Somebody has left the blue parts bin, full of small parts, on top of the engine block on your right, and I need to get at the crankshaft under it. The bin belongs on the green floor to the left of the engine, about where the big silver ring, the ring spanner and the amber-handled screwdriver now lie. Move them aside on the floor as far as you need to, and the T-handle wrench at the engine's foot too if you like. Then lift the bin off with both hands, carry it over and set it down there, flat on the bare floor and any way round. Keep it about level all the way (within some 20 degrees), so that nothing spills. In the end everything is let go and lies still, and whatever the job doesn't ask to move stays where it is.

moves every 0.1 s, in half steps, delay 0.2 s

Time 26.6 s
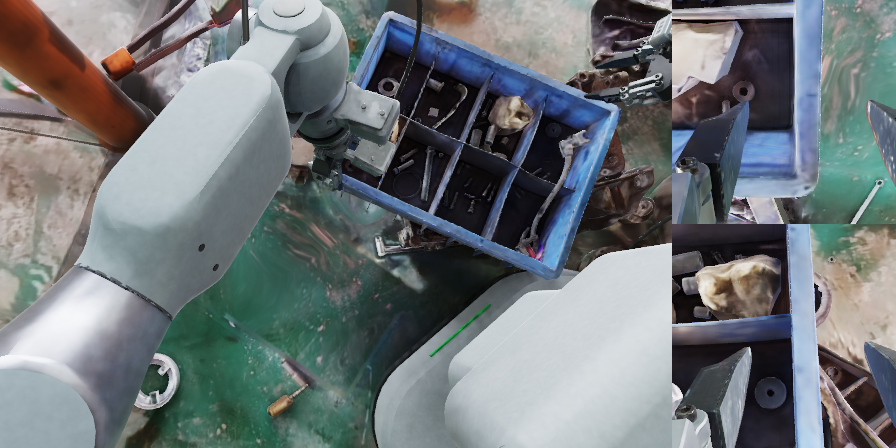C580 R605672338449582524542500591053e697590249 L508670300520598493458502409052e455567231

R501554498 L504554495
R503534500499500502460 L502534497498500499460
R503516500499500502460 L501516498498500499460
R502504501500500500460 L500504500500500500461
R502502501500500500479 L500502500500500500480e503492502
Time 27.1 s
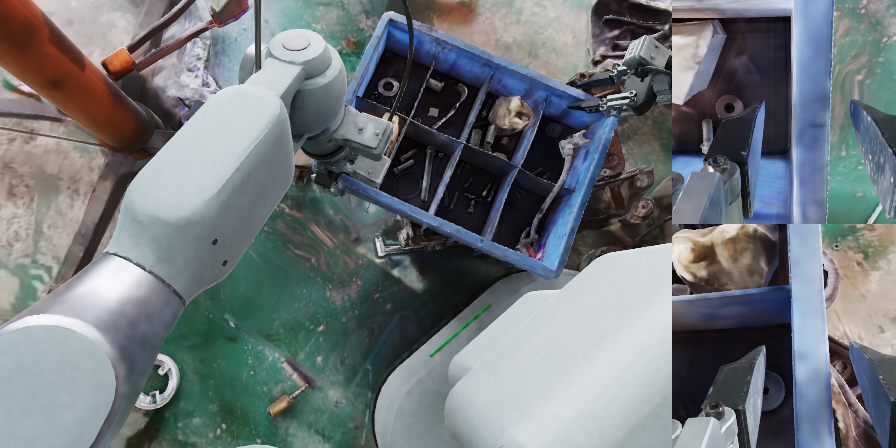C580 R605682338448582524542501591021e697591253 L508681299521597492458502409020e455572234

R502500501500500500484 L500502500500500500484
R502500501500500500484 L500502500500500500484
R502494501500500500484 L500496500500500500484
R502486501 L500488500
R500474503 L500476500
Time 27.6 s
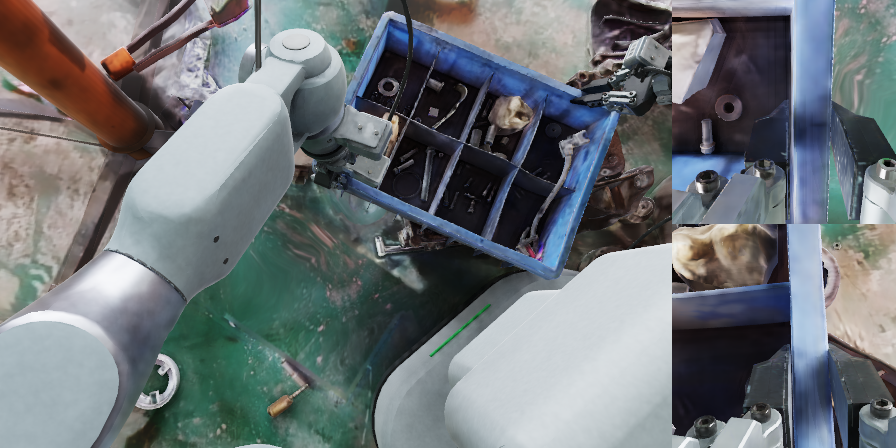C580 R605682338448582523542501591017e697591252 L508681299521597492458501409017e455571234

R498466503 L498464503
R499470504 L497466508
R500478503 L498474506
R500488503 L498484506
R498492503 L496488505e505484496
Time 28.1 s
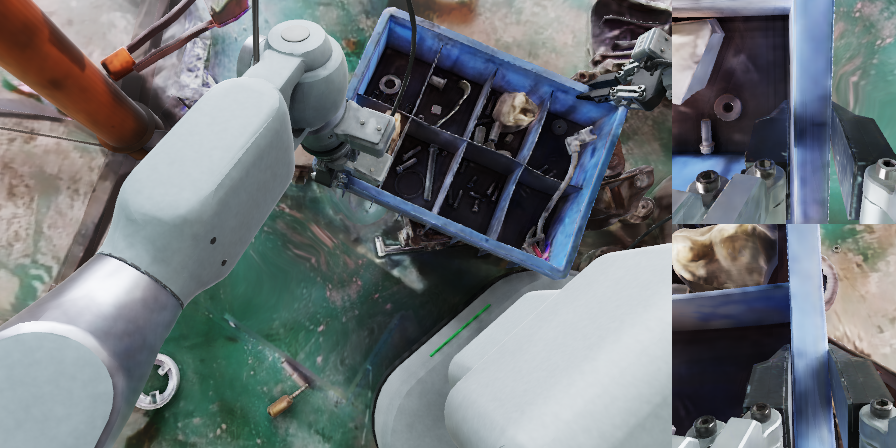C580 R606677338448583523542501591017e697591251 L509676299521597491458501409017e455569233

R498494503 L496490505e505486496
R499496504 L498492506
R499496504 L498492506
R500496503 L498492506
R500496503 L498492506
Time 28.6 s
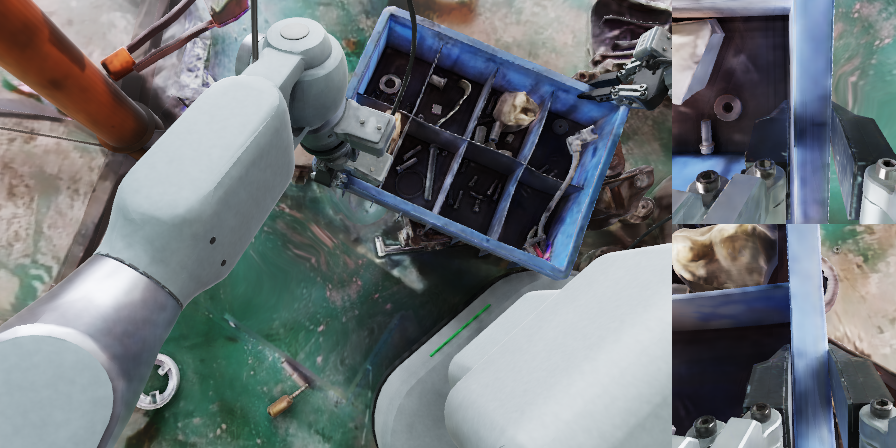C580 R605677338448582523542501591017e697591251 L508676298521597491458501409017e456568233

L499496504
L499498504
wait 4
R480500503500494500490 L489498482500494500490
R458500506500486500490 L477500460500486500490
R421500509500476500490 L461500426500476500490
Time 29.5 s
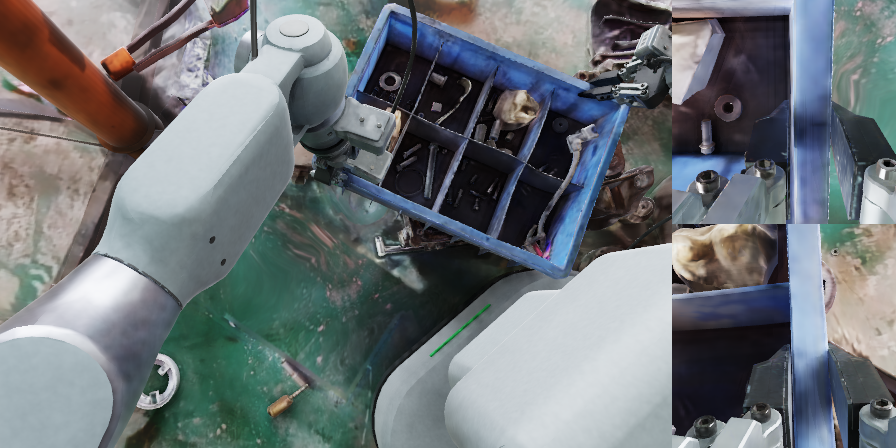C580 R604676338448582523541501591017e697591256 L508675298521597492459501409017e454567228

R398500509498468499490 L455502404500470500490
R370500507500460500490 L450502383500464500490
R357500508500458500490 L451504376500460500490e466534335
R344500501500456500490 L455502374500458500490e479548324
R343500500500456500490 L462502377498458499490
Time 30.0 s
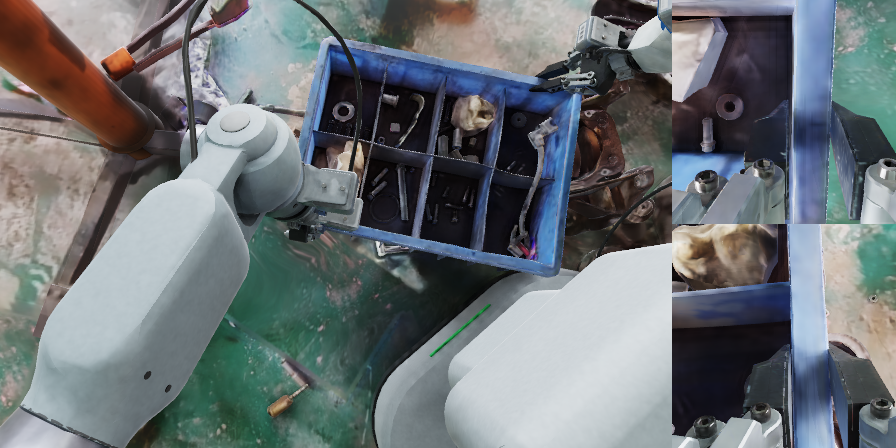C580 R577676341444583507513500599017e692595287 L495675275522597500488502401017e449569200

R338498496500456500490 L470500383498458499490
R334498491499456502490 L476502385498458499490
R332498482499456502490 L481502391500460500490
R329496475500456500490e324474626 L486502395500460500490
R351494456500472500490e346466590 L461502406500474500490
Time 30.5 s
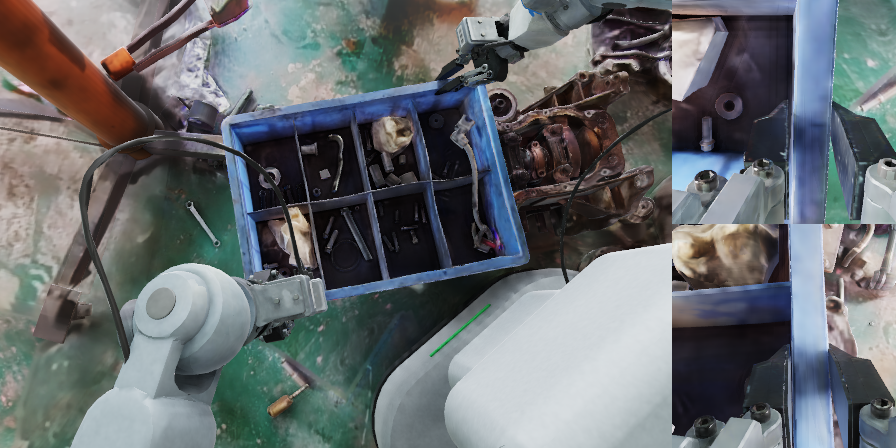C580 R536677338446583484474501596017e665597328 L485675246521598508528502404017e453585158

R375496439500488500490 L435500414501490498490
R392502424500494500490 L417500418501494498490
R388498409497492500490e378478533 L405498404e579470424
R387496393497490500490e366470525 L398502389499494502490e581458428
R390498390497488500490 L397504383497494500490e575456439
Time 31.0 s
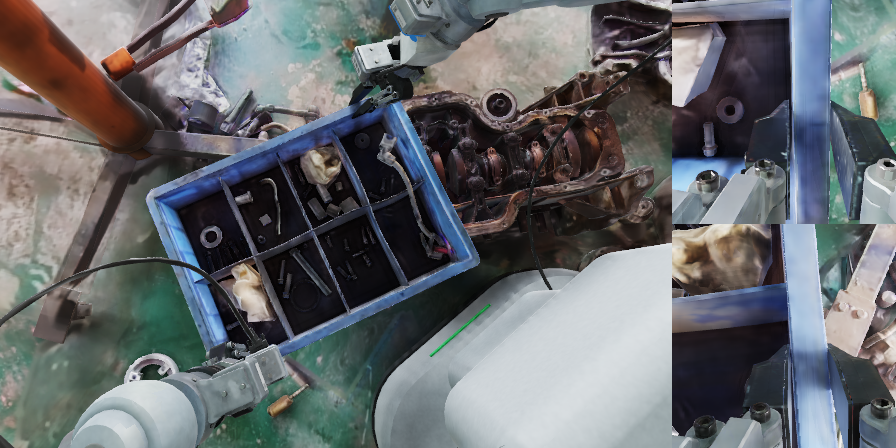C580 R504677325448583479462500593018e630594346 L470675226520597511540502409017e470602132

R393522403499490502490 L411524396497490500490
R397542421499492502490e364496495 L427546411498492499490
R417574431e375498487 L439578425498494499490
R436596445 L450600440e491458508
R463618462 L473620460e468458523
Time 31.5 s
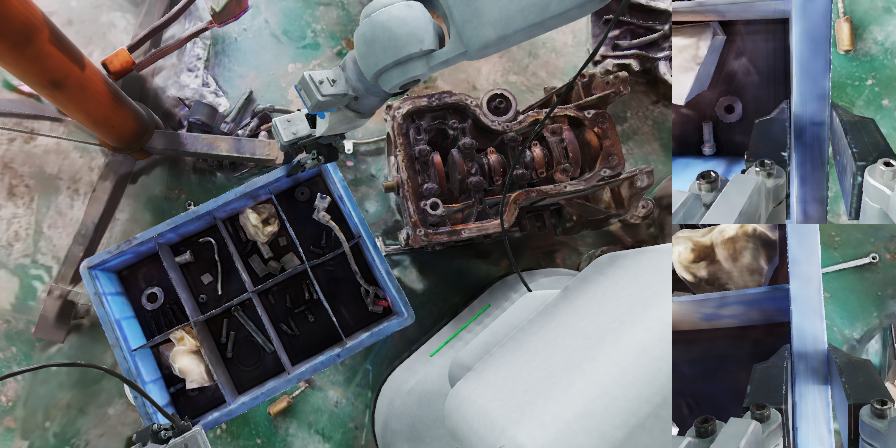C580 R477685302449582474455500589017e599593348 L447684202518598512545503411017e481595123

R482630474e430542483 L489628472
R494634488e439536482 L504634485
R500634493 L510636490
R504636495 L512636494
R504636495 L512634491
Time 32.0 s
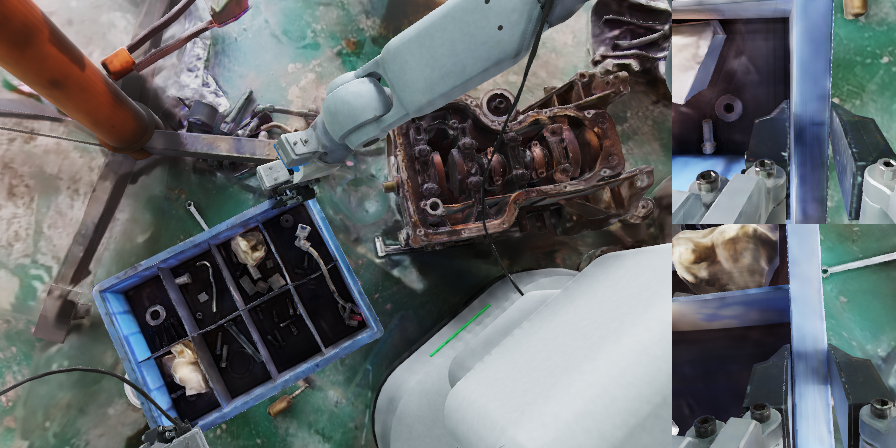C580 R472713297449582474455500589017e582602344 L441712197517598513546503411017e474592128

R502630494e454564468 L512628491
R502626494e452560464 L510624493
R501604496 L510604493
R501584496 L510584493
R498556496 L509558494
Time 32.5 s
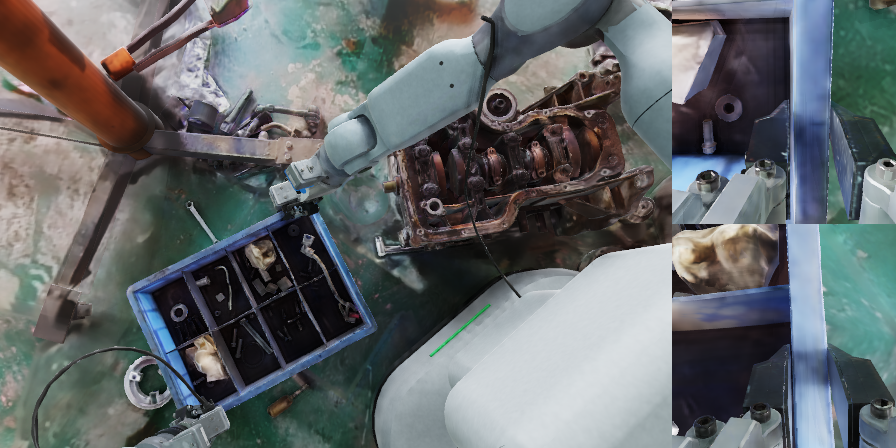C580 R472748297450582474455501589017e572619337 L442746197518598512545503411017e459600143

R498540496e476516479 L509542494
R498526496e475504484 L509530494e497524508
R498522496 L509526494e499522504
R498514496 L510518497
R501510496 L511510496
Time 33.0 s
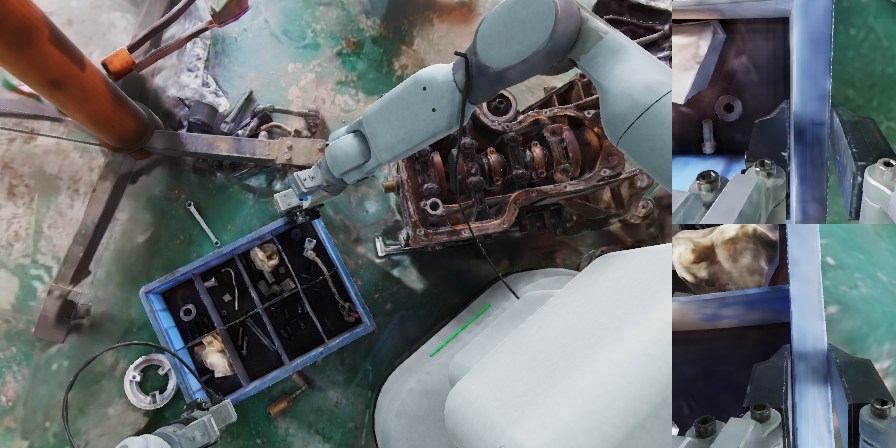C580 R472758297450582474455501589017e567626332 L442756197518598512546502411017e455606150

R502504494500498500534 L511508496500500497534
R502502494500498500534e491494496 L511508496500500497533
R504504495501498498529 L515508494497500498528
R505506496501498498510 L520506493498502496510
R505506496 L522504494
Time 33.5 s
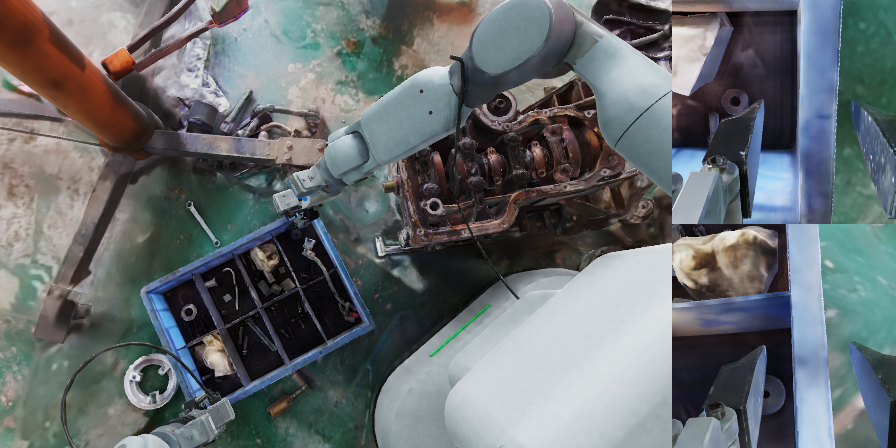C580 R471758297449582474455501589048e566626331 L440757197517598513547503412048e455608150

R504504498 L515504494
R503502500 L508504496
L505502496
hold
hold
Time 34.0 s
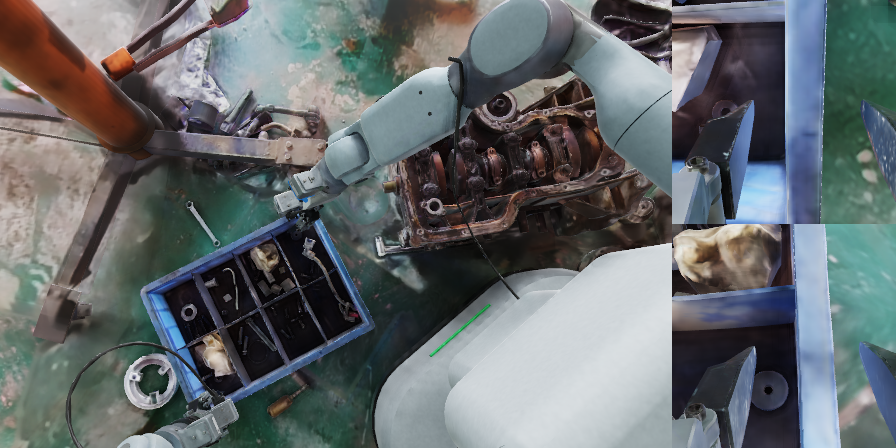C580 R472759297450582474455501589050e566626332 L443758196519597512546502411049e455607150

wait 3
R500478500 L500476500
R500454500 L500454500
R499422502 L494422508
R500402497 L499404512
R499414494 L496416515
R499436494 L499438514
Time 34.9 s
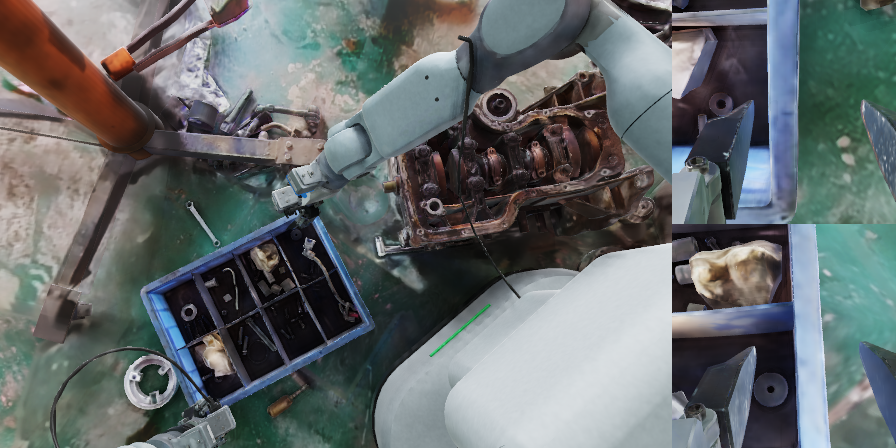C580 R472746298450583474455501589050e568618335 L443744194520597511546500411049e459602144

R502470494 L499468512
R498488499 L498488509
L500498507
L498500506
L498500506
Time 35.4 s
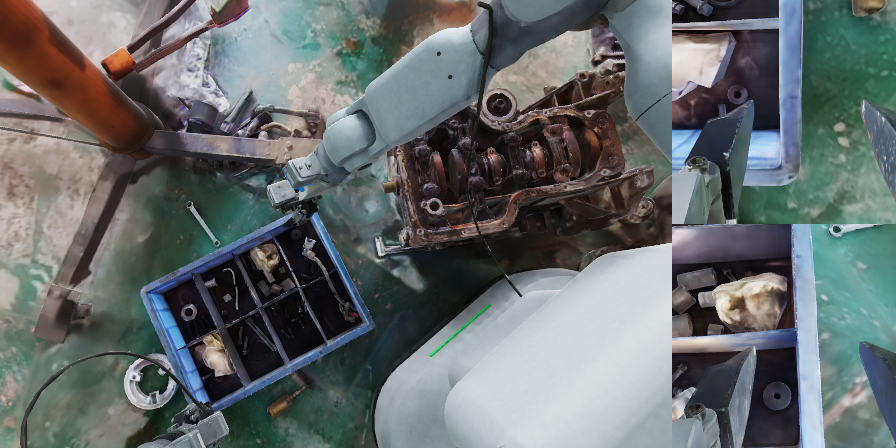C580 R472738297450582474454501589050e570610338 L443736196520597511546501411049e462597139

L498498506
L498498503
hold
hold
hold
hold
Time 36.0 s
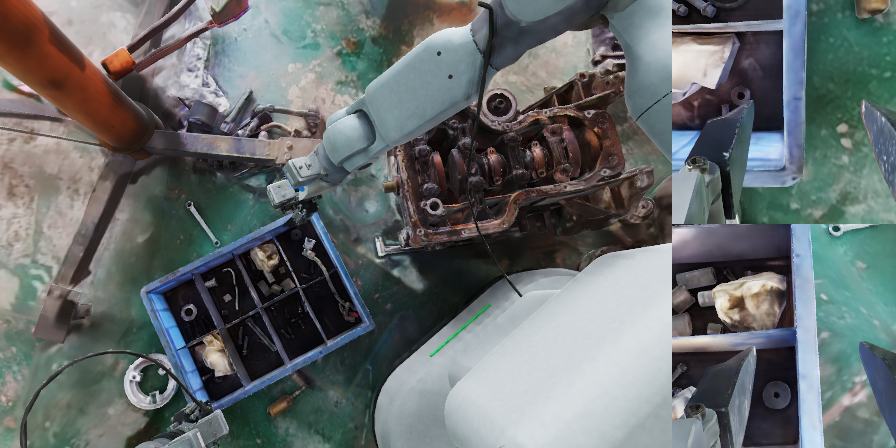C580 R472738297450582474455501589050e570610338 L443736196519597512546502411049e462597139

hold
hold
hold
hold
hold
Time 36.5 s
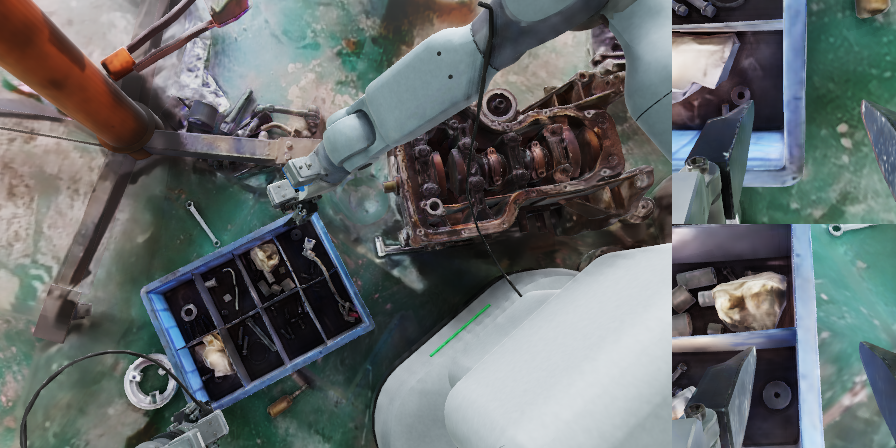C580 R472738297450582474455501589050e570610338 L443736196519597512546502411049e462597139

hold
hold
hold
hold
